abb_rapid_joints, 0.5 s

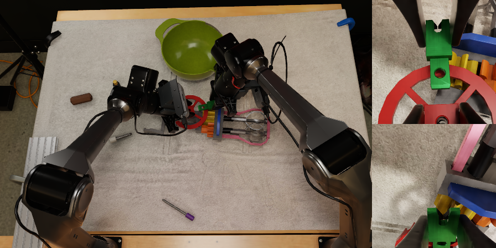R joints 32 120 -102 71 -19 110, 381 -1 80, -8 33 -94, -98 -21 0, 21. L joints -16 101 -60 29 38 51, 365 72 73, 15 -69 -70, -98 -22 0, 26. Camera -33 17 968, 37 6 -93, 0 -100 -7
T_ROB_R: MoveAbsJ [32.0,120.4,-101.9,70.8,-19.0,110.4], vmax, fine, tool0;
T_ROB_R: g_MoveTo 21.5;
T_ROB_L: MoveAbsJ [-15.5,100.9,-59.8,28.7,38.1,51.4], vmax, fine, tool0;
T_ROB_L: g_MoveTo 25.8;

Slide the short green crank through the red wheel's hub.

T_ROB_R: MoveAbsJ [33.0,121.0,-101.9,69.7,-18.7,110.9], vmax, fine, tool0;
T_ROB_R: g_MoveTo 0.0;
T_ROB_L: g_MoveTo 0.0;
